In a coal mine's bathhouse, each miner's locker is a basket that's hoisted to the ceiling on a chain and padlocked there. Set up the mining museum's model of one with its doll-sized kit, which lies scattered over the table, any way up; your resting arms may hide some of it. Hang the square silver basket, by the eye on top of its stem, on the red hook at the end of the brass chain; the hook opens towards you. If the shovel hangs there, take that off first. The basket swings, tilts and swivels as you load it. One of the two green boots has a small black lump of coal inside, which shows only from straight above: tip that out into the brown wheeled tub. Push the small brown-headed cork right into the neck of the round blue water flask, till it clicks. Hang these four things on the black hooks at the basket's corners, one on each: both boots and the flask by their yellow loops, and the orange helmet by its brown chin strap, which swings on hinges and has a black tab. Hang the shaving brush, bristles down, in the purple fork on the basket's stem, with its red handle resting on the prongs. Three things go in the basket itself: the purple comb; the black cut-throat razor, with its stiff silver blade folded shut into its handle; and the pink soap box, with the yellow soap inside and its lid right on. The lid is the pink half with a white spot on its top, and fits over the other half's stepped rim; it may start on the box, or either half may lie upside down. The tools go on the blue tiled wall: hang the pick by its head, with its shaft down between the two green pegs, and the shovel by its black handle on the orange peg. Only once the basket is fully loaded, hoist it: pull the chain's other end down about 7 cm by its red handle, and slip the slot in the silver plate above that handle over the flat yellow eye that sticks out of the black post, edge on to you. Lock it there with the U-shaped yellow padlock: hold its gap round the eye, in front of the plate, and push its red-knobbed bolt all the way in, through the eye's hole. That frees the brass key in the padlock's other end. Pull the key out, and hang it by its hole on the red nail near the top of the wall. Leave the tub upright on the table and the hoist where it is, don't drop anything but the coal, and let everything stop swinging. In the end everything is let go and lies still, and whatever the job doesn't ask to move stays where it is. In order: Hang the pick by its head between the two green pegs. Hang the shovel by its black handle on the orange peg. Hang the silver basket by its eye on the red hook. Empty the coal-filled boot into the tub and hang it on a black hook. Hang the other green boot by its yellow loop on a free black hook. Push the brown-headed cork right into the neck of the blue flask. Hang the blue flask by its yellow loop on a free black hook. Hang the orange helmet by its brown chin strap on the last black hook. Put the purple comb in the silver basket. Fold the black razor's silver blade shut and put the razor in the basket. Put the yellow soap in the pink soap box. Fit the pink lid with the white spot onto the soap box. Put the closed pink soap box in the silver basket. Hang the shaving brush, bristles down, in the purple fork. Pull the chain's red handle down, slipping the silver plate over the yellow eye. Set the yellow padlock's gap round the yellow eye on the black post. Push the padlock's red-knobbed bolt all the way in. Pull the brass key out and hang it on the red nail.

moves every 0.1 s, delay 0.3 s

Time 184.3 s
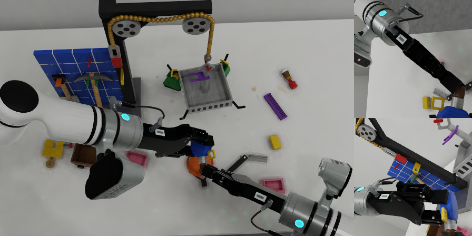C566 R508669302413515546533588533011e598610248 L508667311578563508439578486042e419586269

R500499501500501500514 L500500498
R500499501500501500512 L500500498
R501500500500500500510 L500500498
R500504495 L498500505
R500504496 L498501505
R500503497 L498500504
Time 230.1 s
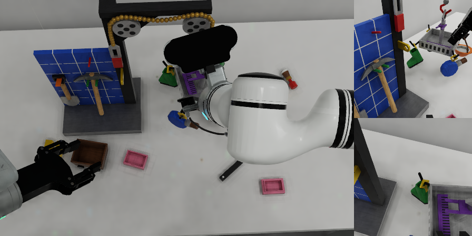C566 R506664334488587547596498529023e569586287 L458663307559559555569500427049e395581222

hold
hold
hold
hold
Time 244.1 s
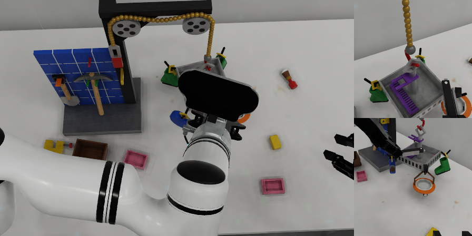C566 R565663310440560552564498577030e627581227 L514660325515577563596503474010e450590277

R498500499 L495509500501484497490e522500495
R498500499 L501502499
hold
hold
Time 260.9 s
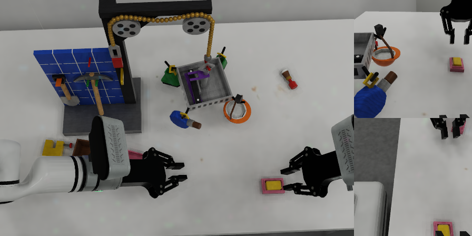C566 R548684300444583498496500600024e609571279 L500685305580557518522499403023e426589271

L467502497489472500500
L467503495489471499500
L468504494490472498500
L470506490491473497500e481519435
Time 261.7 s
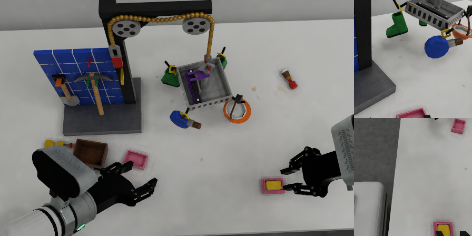C566 R548684300444583498496500600024e609571279 L479684304555564554579481441055e404591242

L489508503506484508500
L493509503507485509500
L494510502507486510500
L498507500503491506500
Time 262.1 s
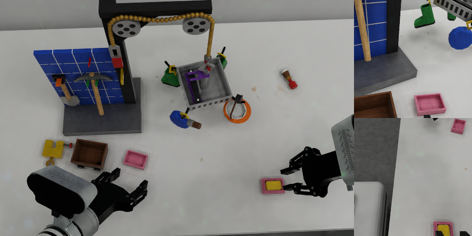C566 R548684300444583498496500600024e609571279 L474687303539566565590487459055e406597235

L501503498500497501500
hold
hold
hold
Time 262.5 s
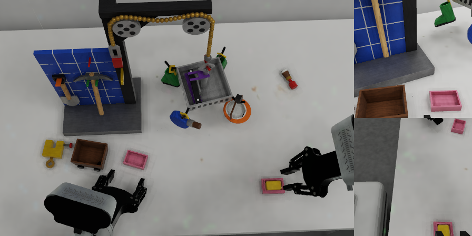C566 R548684300444583498496500600024e609571279 L472690304522564574596500472055e414604231

hold
L502498507
L504495513
L506495516
L507499514
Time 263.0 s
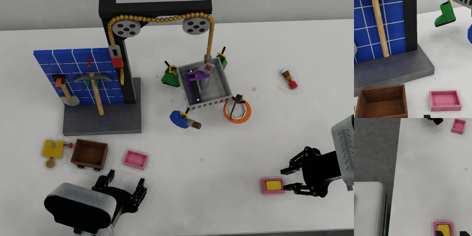C566 R548684300444583498496500600024e609571279 L472690304522564573596500472055e414604232

L506504512
L505507512
L505508510
L505507509
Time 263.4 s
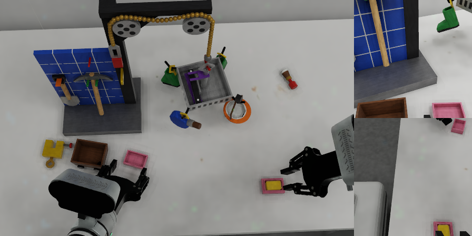C566 R548684300444583498496500600024e609571279 L473690310522564574596500472055e416605236

L505505507
L503502505
L503502504
L502504505
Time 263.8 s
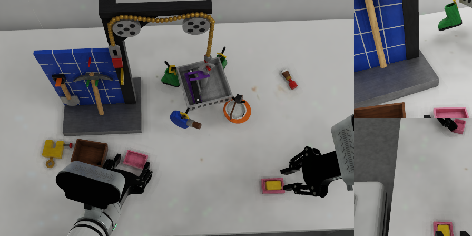C566 R548684300444583498496500600024e609571279 L474693313522564573596500472055e418606238

L503504506
L503504507
L503502504
L502500502
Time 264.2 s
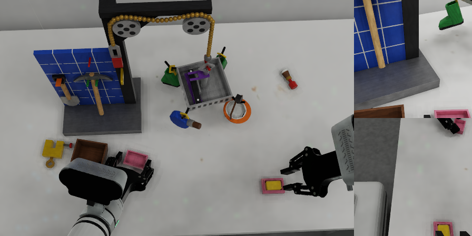C566 R548684300444583498496500600024e609571279 L475694315522564573596500472055e419607239

L501500501500500500476
L501500501500500500476
L501500501500500500484
L501500500500500500489
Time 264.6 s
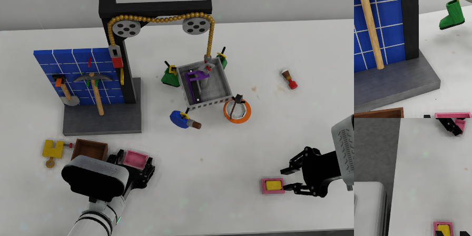C566 R548684300444583498496500600024e609571279 L475695316522564574596500472051e420607240

L500500500500500500489
L500500500500500500489
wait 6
R494492500502503506522 L500488500
R487484501504506512522 L500476500
R487482499504509515515 L506469499500499491490
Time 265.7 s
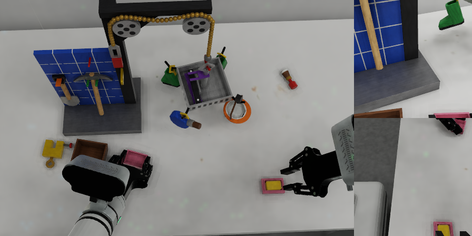C566 R548684300444583498496500600024e610571278 L475695316522564574596500472043e420607240

R486482499504510516500 L510469498499499483490
R486482498503509516500 L513473495499499479490
R485482497502509516500 L514477494498499477490
R483481498503508517500 L516481491497501476490
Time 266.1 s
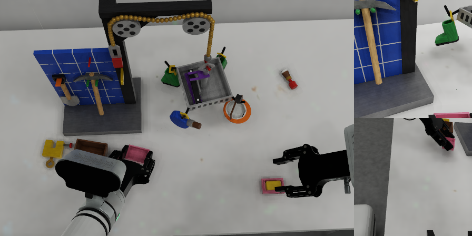C566 R542676301429569509506493600045e617576269 L479684316529561574595487473043e415604238

R483481498503508517500 L517481492496502476490
R483481498502508518500 L514485490495502480490
R489490498501505511500 L509491492498503489490
R488489499501505511500 L511487496498503488490
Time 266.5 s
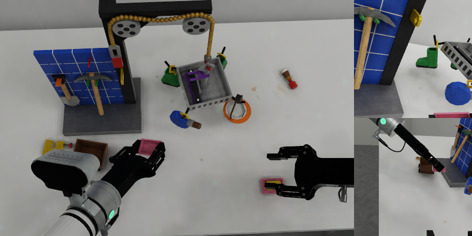C566 R536669301417553519517492598045e620583258 L485674315546550573586456475043e411602231

R485483501503506514500 L514480498495503481490
R482480499503506517500 L517476498495504478490
R482480499503506518500e481530479 L516476498496505479490
R482479500503507519500e477531481 L518476497495506479490
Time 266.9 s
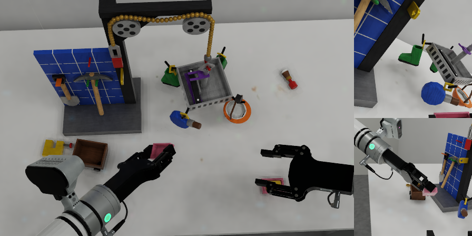C566 R531663301411536527526493596045e619591251 L491669312559541569571433479043e409600234

R481482497503506518500 L519476496493507479490
R481480499503505518500 L520475496492507479490
R488487500501503511500 L520475495491508479490
R494496499500501504500 L520476494490509479490
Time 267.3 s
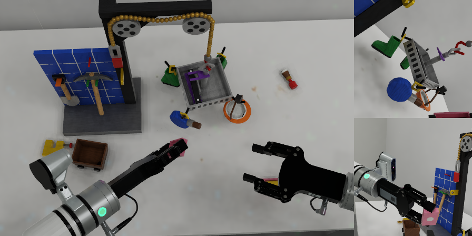C566 R525655300408513536536497593045e612601244 L497660310574526562544412484043e409595247

L520478494491510481490
L520478494491510482490
L513487495495506489490
L506496497499502497490
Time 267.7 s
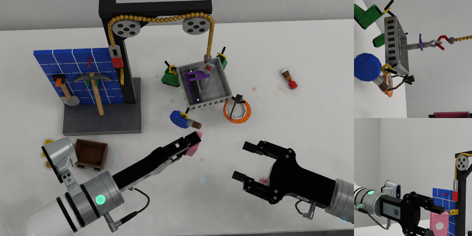C566 R522651300408501539539500592045e606606242 L504651309585509551513401495043e414596255

L502501498
L500500499
hold
hold
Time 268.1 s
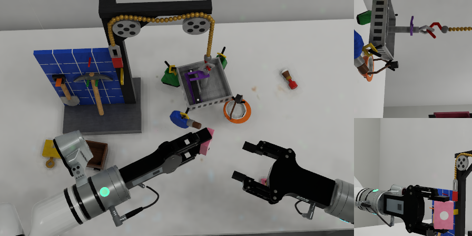C566 R521651300408500539539500592045e606606242 L509647308589500545500400500043e419597258

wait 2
R492496504
R485493508
R482492511
R483494511
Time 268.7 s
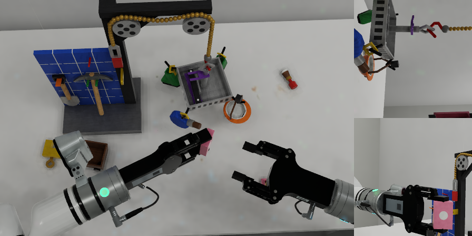C566 R521651300408500539539500592045e606606242 L508647308589500545500400501043e419597258

R486495508
R488496505
R490498505
R491498505
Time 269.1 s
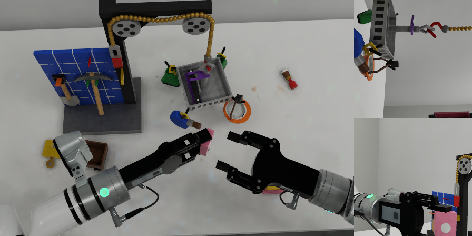C566 R514648304408500539539500592045e606606244 L508647308589500545500400501043e419597258

R493499504
R494499503
R493500503
R493500503
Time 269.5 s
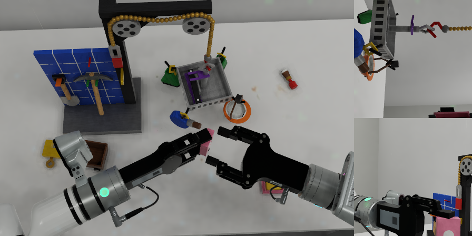C566 R511647305408500539539500592045e605607245 L508647308589500545500400501043e419597258

R493499503
R496500502
R498499501
R499500501499500500472
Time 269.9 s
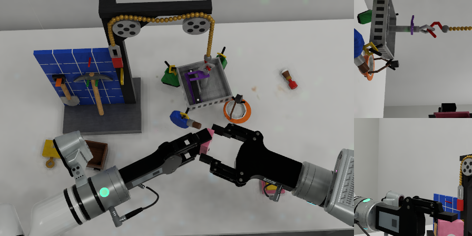C566 R508647306408500539539500592045e603607245 L508647308589500545500400501043e419597258

R499500501499500500472
R499500500500500500482
R500500501500500500490
R500500501500500500490
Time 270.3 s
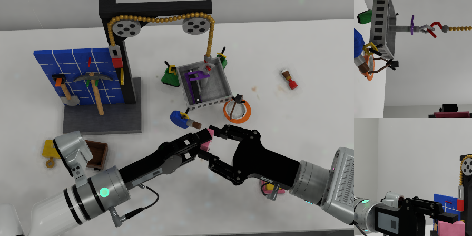C566 R507647306408500539539501592033e603607246 L508647308589500545500400501043e419597258

R500500501500500500490
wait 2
L500500499500500500514
L500500499500500500510
L501500499500500500507
hold
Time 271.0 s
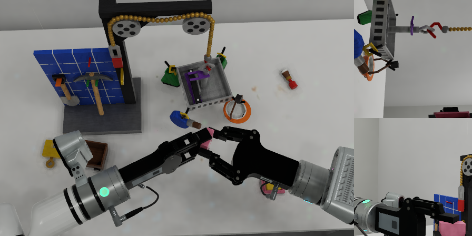C566 R507647307408500539539501592029e603607246 L508647308589500545500400501045e419597258

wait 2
L493500497
L486500494
L482500493
L484500494
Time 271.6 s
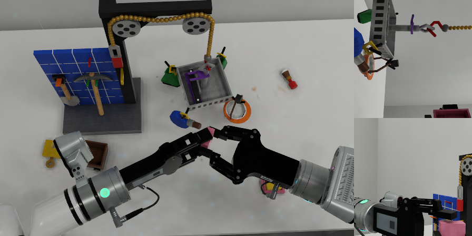C566 R508647307408500540540501592029e603607246 L508647307589500545500400501052e418597258

L487500494
L491500496
L492500497
L493499497
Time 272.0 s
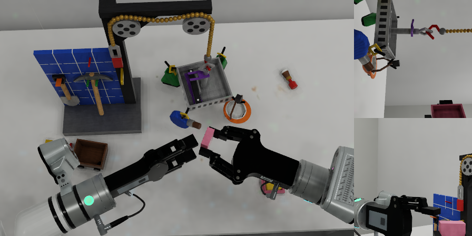C566 R507647307408500539539501592029e603607246 L503647304589500545500400501052e416596256

L493500497
L493500497
L492500497
L494501498
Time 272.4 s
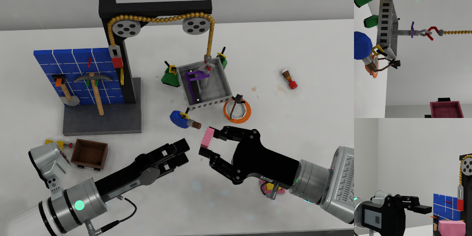C566 R507647307408500539539501592029e603607246 L500646303589500545500400501052e414595255

L497501500
hold
hold
hold
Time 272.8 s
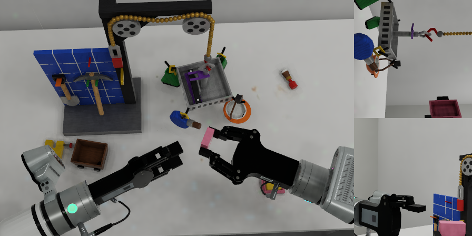C566 R507647307408500539539501592029e603607246 L497647302589500545500400501052e413595254

R508502504489502498490 L503509495511500507500
R516504508478504496490 L506519491522500515500
R525509509474507493490 L508526487527500519500
R525512508474508493490 L508528487529500521500
R523513506474509494490 L508529486529501521500
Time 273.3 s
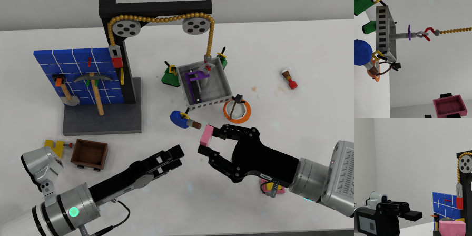C566 R508646308409505540541511591029e606605246 L498649301589502545508401489052e414596253

R522513506474510494490 L509529486529501521500
R521513503474512495490 L509529487529502522500
R521514502475514495490e513480502 L509529486528503522500
R520516499475516496490e509486500 L508529487528504522500
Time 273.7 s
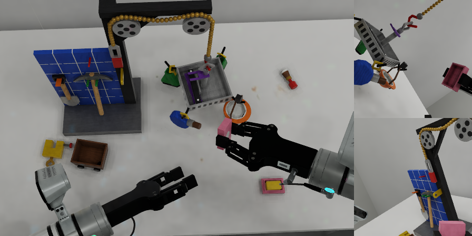C566 R516650311415529544552540575029e617594247 L501660296587511547537423449052e416601247

R519516500477516496490 L509530486528505522500
R518517498477518497490 L509527487526505521500e512510491
R517517497477519496490 L508524488523505519500e512509492
R515517494478521497490e496506501 L505513494512502510500
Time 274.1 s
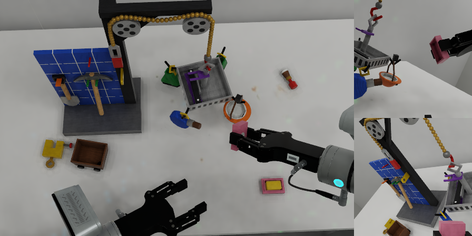C566 R523655312427550546568558545029e622587249 L505672290585520549553468422052e419606242

R514516495479521497490e493510503 L501505498502500502500
R515515497482520496490 L500500501
R513516495481523498490
R512517494483524497490
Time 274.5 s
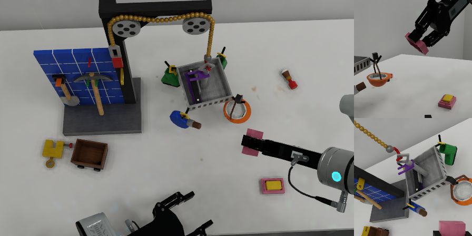C566 R530662311443568546578563503029e621588249 L507679287582526551552500415052e423609238

R512516494484524497490
R511514495486525497490
R512515495487526496490
R510516494488526496490e468519515
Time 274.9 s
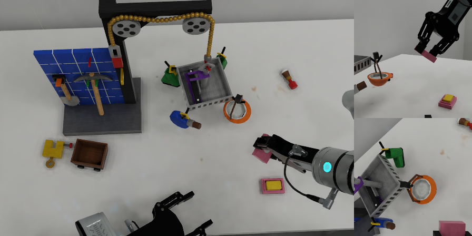C566 R536668310462582543575554462029e614597250 L507680287582526551553500415052e423609238

R509516494489526496490e467517515
R508517493490525495490
R507518490491527495490
R503521486493527495490
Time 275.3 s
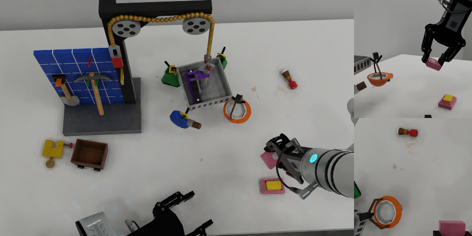C566 R542674309483591538555540427029e602605253 L507679287582526551552500415052e423609238

R500523483494527495490
R495523479495524496490
R492523478496521496490e471505504
R494514486497511498490e486500507
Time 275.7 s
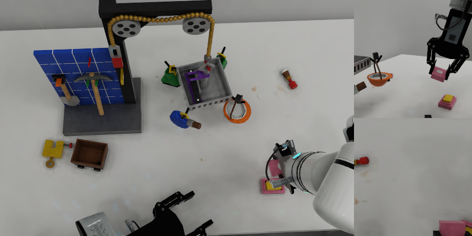C566 R546683305507595529519527406029e586612255 L507679287582526551552500415052e423609239

R498504496
hold
R502501499
hold
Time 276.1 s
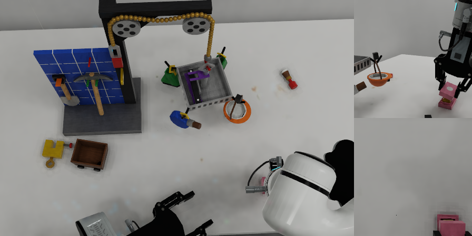C566 R544689299514596524502524403029e578614255 L507679287582526551552500415052e423609239

R501504499500500498490
R501508498
R498508499500499498490
R499508499e502494514
R500504501e506492517
R505501505
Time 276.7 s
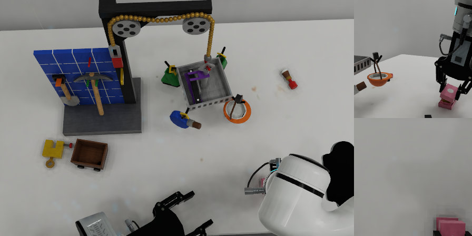C566 R545691299517596524503524403029e577614256 L507679287582526551552500415052e423609239

R505500505499500500490
R503500503
R502500503496500502490e508491513
R501502502494500504490e510489516
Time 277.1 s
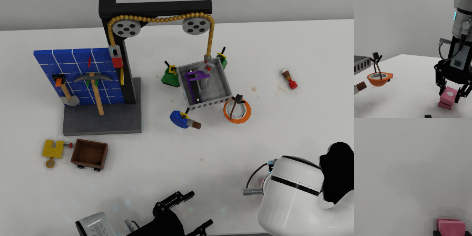C566 R545692299517596523503523403029e579612260 L507679287582526551552500415052e423609239

R503501504494500504490
R503501502494500504490
R501501501494500504490
R501501502494500504490
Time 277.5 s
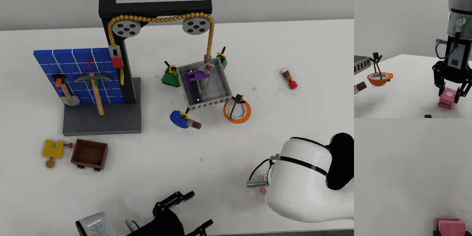C566 R545693300513598517503516401029e581609264 L507679287582526551552500415052e423609239

R501502502494500504490e507491511
R501502501494500504490e507490511
R501501502494499504490
R501502501494500504490
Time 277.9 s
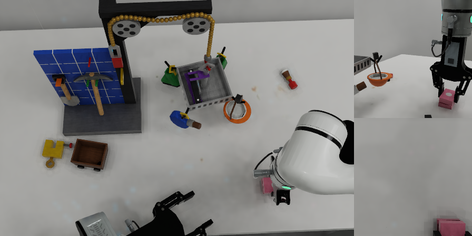C566 R545694300507600506503506400029e583607267 L507679287582526551552500415052e423609239

R501501501497501502490
hold
hold
hold
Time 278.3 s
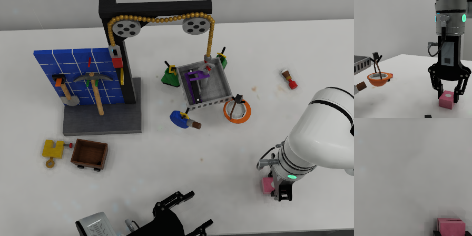C566 R545694300503600499504499400029e584604270 L507679287582526551552500415052e423609239

R501500500500500500514
R501500500500500500513
R501500500500500500510
hold
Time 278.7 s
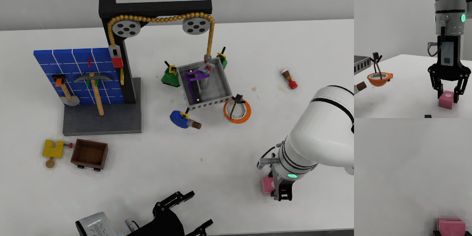C566 R545694300503600499503499400030e585604270 L507679287582526551552500415052e423609239

hold
hold
hold
R499490500
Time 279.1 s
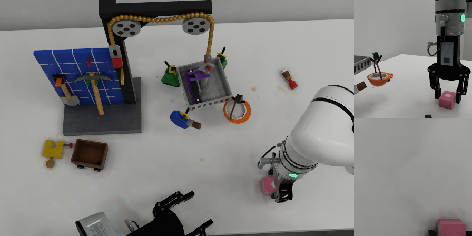C566 R545694300503600499503499400041e585604270 L507679287582526551552500415052e423609239

R499480500
R500475501
R500475502
R500485501
R500495501
hold
